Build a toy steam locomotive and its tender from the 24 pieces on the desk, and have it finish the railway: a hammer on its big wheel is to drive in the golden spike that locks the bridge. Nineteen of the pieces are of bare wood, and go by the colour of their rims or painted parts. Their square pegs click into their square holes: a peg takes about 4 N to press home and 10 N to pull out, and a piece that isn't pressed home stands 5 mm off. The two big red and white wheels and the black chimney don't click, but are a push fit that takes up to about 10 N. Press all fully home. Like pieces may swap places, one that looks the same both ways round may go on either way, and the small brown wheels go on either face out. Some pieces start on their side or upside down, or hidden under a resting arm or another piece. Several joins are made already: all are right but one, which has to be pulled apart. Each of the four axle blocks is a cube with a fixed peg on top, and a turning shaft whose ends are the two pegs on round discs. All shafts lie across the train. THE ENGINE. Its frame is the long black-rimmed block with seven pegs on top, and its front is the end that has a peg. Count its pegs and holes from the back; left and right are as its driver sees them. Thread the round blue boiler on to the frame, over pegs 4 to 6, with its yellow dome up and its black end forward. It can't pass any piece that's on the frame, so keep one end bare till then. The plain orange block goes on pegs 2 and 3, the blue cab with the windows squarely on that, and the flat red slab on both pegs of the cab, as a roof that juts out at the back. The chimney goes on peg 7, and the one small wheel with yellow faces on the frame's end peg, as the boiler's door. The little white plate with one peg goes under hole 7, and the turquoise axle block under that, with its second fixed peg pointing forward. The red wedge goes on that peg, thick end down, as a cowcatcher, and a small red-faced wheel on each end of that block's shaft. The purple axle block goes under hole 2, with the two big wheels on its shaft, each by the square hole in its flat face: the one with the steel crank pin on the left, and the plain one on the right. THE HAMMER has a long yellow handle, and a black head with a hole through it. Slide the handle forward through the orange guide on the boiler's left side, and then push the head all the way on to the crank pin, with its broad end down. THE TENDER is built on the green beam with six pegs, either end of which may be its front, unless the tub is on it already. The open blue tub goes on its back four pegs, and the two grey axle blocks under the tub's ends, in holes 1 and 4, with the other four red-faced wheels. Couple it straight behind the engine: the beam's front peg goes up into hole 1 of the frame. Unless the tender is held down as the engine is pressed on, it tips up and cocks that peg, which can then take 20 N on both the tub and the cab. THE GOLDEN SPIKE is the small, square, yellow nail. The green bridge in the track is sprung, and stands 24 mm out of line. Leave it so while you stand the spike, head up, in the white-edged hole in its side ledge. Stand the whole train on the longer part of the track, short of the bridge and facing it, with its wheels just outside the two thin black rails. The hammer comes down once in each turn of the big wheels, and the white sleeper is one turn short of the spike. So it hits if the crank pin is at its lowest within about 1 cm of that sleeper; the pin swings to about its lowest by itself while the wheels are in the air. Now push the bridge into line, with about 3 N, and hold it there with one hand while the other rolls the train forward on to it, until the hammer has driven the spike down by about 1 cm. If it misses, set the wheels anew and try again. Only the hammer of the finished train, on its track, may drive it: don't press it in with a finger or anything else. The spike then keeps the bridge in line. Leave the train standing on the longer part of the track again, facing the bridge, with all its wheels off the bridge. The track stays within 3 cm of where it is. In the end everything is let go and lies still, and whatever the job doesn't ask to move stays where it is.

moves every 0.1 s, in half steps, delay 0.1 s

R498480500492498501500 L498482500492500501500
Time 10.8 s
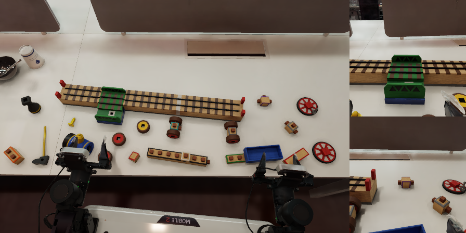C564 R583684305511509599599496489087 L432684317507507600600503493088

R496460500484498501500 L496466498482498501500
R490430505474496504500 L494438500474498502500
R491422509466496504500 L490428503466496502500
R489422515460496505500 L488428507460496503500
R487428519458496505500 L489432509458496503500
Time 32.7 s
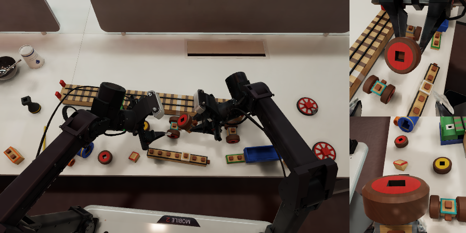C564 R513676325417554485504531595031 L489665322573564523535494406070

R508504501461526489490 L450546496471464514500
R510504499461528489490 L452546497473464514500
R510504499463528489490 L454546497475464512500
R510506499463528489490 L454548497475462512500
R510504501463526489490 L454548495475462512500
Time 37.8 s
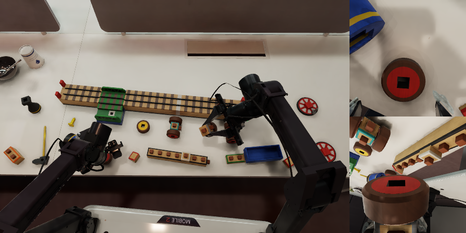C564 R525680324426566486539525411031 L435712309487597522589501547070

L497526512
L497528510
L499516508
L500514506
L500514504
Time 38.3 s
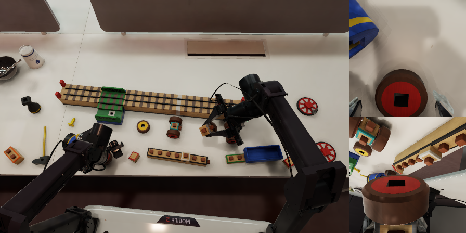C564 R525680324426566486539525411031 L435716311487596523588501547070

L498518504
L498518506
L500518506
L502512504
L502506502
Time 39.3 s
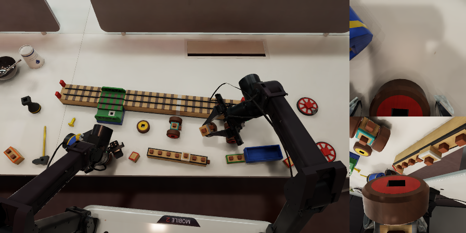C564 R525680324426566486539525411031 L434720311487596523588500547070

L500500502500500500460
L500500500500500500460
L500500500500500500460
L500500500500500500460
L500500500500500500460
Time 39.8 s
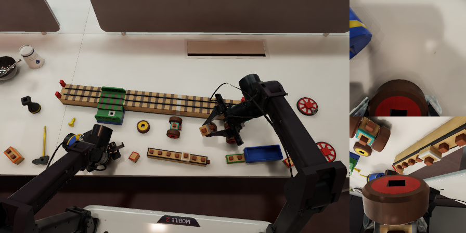C564 R525680324426566486539525411031 L434720312488597523588500547051

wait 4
L500478500
L500456500
L504434502502504500490
L508428501502506500490
L525428508504520500490
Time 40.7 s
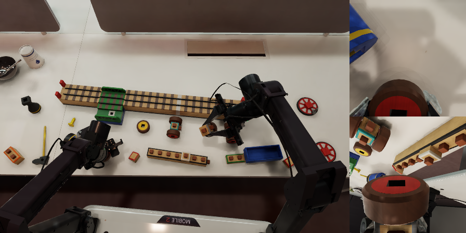C564 R525680324426566486539525411031 L435712313488596525589499546051

L539430515506532500490
L550436520510540499490
L554442520510542499490
L555448518512542501490
L557452518512542501490
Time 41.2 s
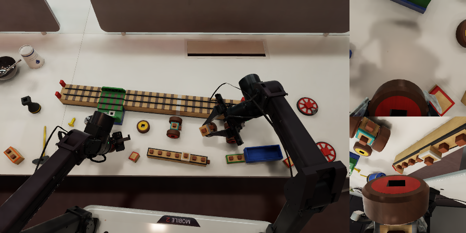C564 R525680324426566486539525411031 L445697317497594534598496521051

L559456516514540501490
L559456516514540499490
L563456515516542499490
L565454517518542499490
L569456513518542499490
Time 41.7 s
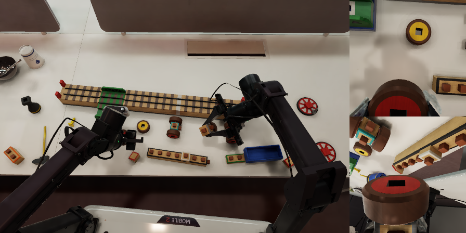C564 R525680324426566486539525411031 L459687320509590542599496488051

L569456511518540499490
L571456507518540497490
L571456507520540497490
L573456505520542497490
L574456503522542496490
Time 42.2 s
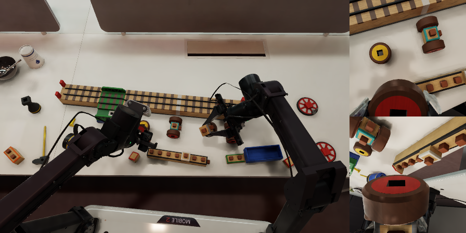C564 R525680324426566486539525411031 L474678321525584548590498456051

L576456498522540496490
L578456496524540496490
L578456494524538496490
L578456492524538494490
L552468496516526495490
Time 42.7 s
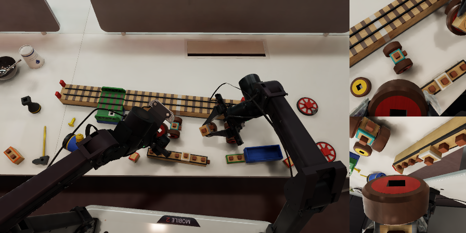C564 R525680324426566486539525411031 L492670319543575550570508429051

L554470494516524495490
L564468491520528495490
L554470494518524495490
L556470494518524495490
L564472491520526495490
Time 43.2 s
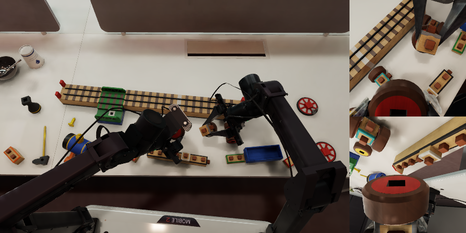C564 R525680324426566486539525411031 L503666317553570548556515418051

L560476492518524493490
L550482498514518493490
L546488503512514493490
L546492501512514493490
L536490501510510493490
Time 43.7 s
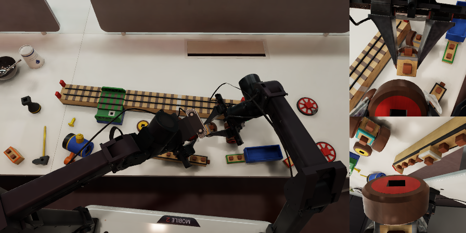C564 R525680324426566486539525411031 L513666315560565546544521413051

L526494504506506494490
L519500507504504496490
L517502507502504496490
L515504507
L515504509
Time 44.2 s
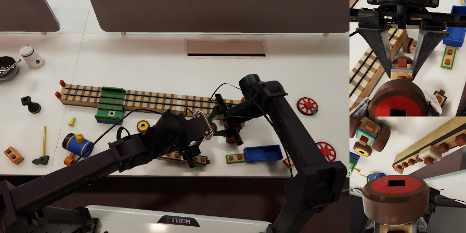C564 R525680324426566486539525411031 L518667316562564546541523412051

L515504509
L513500507504502494490
L508496503504502494490
L508490501
L506488502
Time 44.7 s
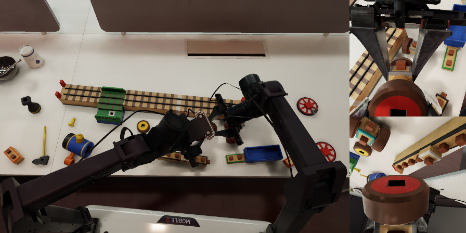C564 R525680324426566486539525411031 L519670317563563546541524412051

L506488502
L506488502
L504490502
L502494502
L502496500
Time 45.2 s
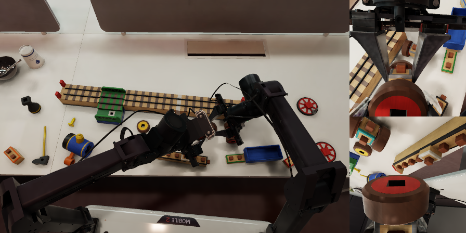C564 R525680324426566486539525411031 L520669317564562546541523412051

L500496500
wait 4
L502508504498498502490
L505516508
L503516508498496502490
L503516508
L505518510
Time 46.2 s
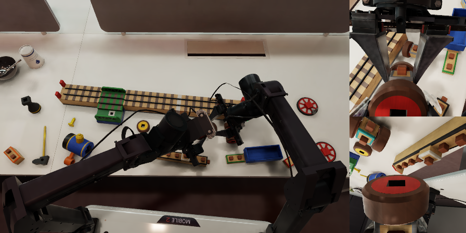C564 R525680324426566486539525411031 L520669318564562546541523412051

L505520508
L505522508
L505520508
L505520508
L502514506
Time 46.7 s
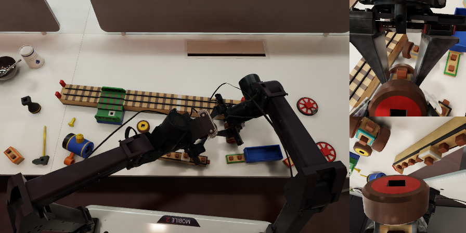C564 R525680324426566486539525411031 L522672320564562546541523412051

L500510504
L498508502
L498508502
L498508502
L498508502
L498506502
hold
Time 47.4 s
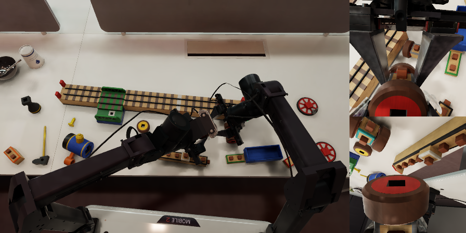C564 R525680324426566486539525411031 L522673320563562546541523412051

hold
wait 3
L502504502
L502506502
L504508502
L504506504
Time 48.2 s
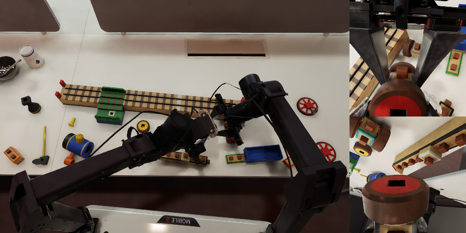C564 R525680324426566486539525411031 L522674320563563546542523412051

L506506506
L506510506
R491488493498498506490 L502522506498500504490
R483474485497498512490 L498534504497500508490
R477466484495498518490 L492540501495500512490
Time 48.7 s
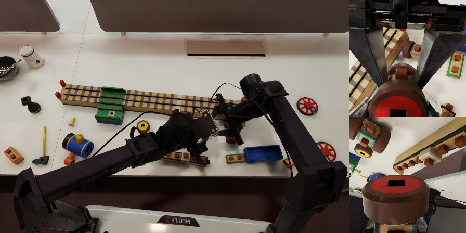C564 R526680324427567487539525411031 L524676321563562546542523412051

R470458480494496523490 L488544497493500515490
R470460480494496523490 L486540495493500515490
R472462480494496523490 L486538495493498513490
R477470486495496518490 L488530495495500510490
R481476489497498514490 L490522495497500508490
R483482491497498512490 L492518497497500508490
R487486493497498510490 L492514497498500506490
R490490495499498508490 L492508497
R494494496498500504490 L494504498498500504490
R496498498498500502490 L494500498500500502490
R498500498 L496498498
L496500498
L496500498
L496500498
L496500498
L496500498
L496500498
L496502498
hold
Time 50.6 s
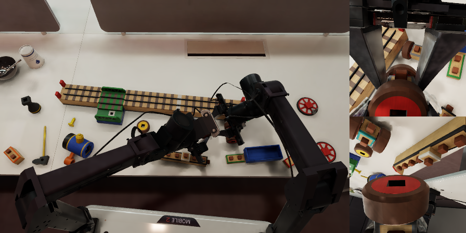C564 R526680324427567487539525411031 L524677322563562546542523412051

hold
hold
L498502500500500500514
L500502500500500500513
L500500500500500500511
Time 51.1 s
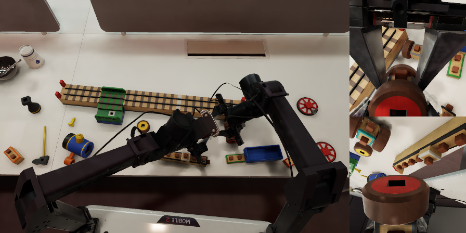C564 R526680324426566486539524411031 L524677322562563547542523412057

R502504504 L504496500
R502504504 L504496500
R502504504 L504496500
R502504502 L504496500
R502502502 L504498500
hold
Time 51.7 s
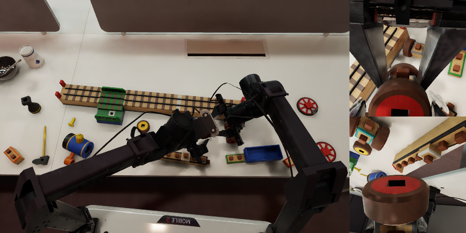C564 R526680324426566486539524411031 L523677322562563547542523412062

hold
hold
hold
R515506509510498495490 L487488489
R527514516518494493490 L474476480
R546518523529488488490 L462464473
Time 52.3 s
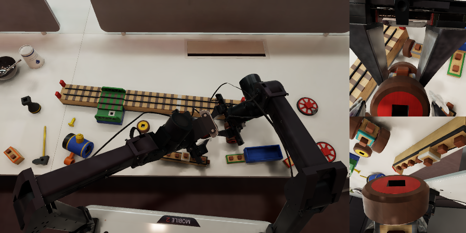C564 R527681325428568488540527413031 L522675320563562547542523412062

R558518526535486483490 L458464471
R566516523537482481490 L443476486494494506500
R568510521539480479490 L430484501493488509500
R561506516533480482490 L423494518491482509500
R553502512529482482490 L426496527488478507500
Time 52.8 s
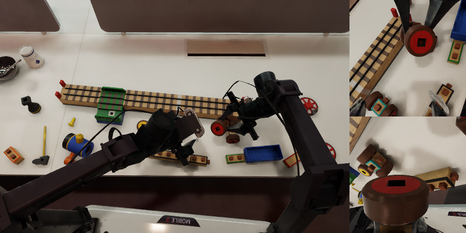C564 R540684330437578498553540425031 L510668319560564548545523414062

R549502508525484484490 L428502531488476507500
R549498508525484482490 L428506531486476507500
R551500508523484482490 L428506531486476507500
R551502508523484482490 L428506533486476507500
R555500508521482480490 L428508529486476505500
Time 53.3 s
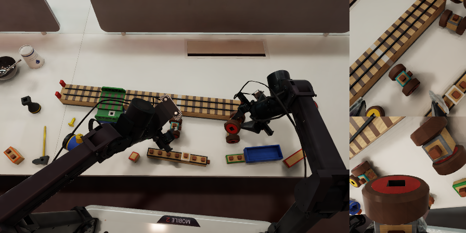C564 R552685333447585506566545440031 L493669327546571553560519422062

R557500508520482478490 L428510527486476505500
R555502506518482479490 L431510523486476505500
R557502506518482479490 L429508521486474503500
R559502506518480477490 L427510519486474503500
R557504506517480479490 L431510517486476503500
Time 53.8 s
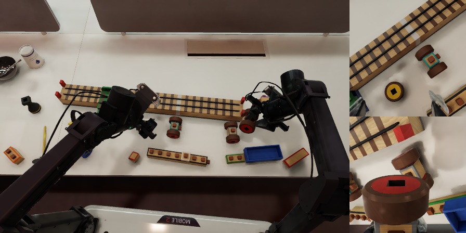C564 R565686335459591512579541455031 L476671334533577554574514434062

R559506506514480477490 L431510513486476503500
R563508505514480475490 L429512511484474503500
R561508506512480475490 L432512509484476503500
R562512503510478475490 L432510505484476501500
R566516503508478473490 L428510501484474499500
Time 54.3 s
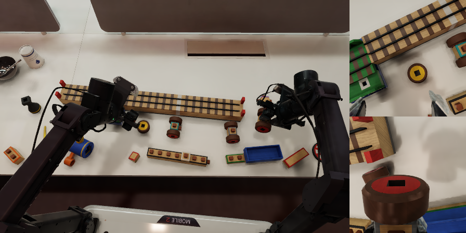C564 R578687336473595516590531470031 L459672338520583552585511449062

R562518503506480475490 L436510501486476501500
R564528503504478476490 L438510497486476501500
R569536505502478476490 L433510493486474499500
R569538505500478476490 L435508491486474499500
R562544503498480478490 L439506486486476499500
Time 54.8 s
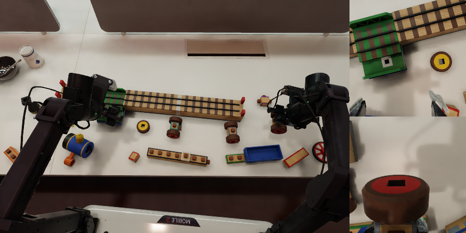C564 R593693337487598517598515486031 L443674339510587547594507467062

R556552504496480478490 L441506482486476499500
R556558504497482480490 L438506480484474497500
R540554505499486486490 L440506478484474497500
R526544504499492490490 L448504476486476497500
R514536503500494494490 L456504475488480497500
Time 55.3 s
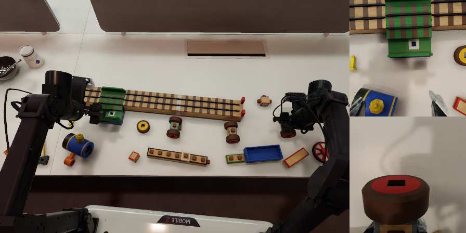C564 R604704337497599514600503497031 L428674336503591541599504486062

R510524503 L470502480490486497500
R506520502 L477500482492488499500
R506516500 L481500483494490498500
R504516500 L481502483494490498500
R504514500 L485500485494492498500
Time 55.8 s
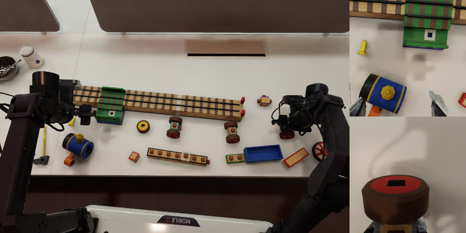C564 R605709338498599514600502499031 L421674333500593536600502496062

R504512500 L491500487494494498500
R504514498 L495500490496496498500
R504518500 L499500492
R504520500 L502500494
R504516500 L502500494
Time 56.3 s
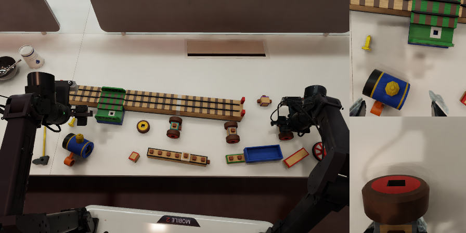C564 R605712338498599514600502499031 L419674332499594535600501499062

R504508498 L502500494
R504504498 L502500494
R504504498 L500500496
R504502498
R504502498
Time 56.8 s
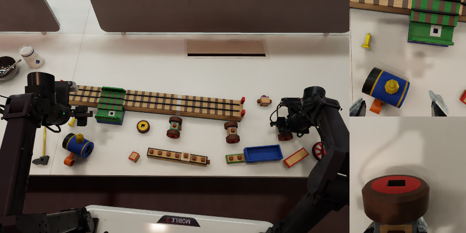C564 R605713338498599514600502499031 L420674331499594534600501500063

hold
R502502500500500498518
R500500500500500498518
R500500500500500500515
hold
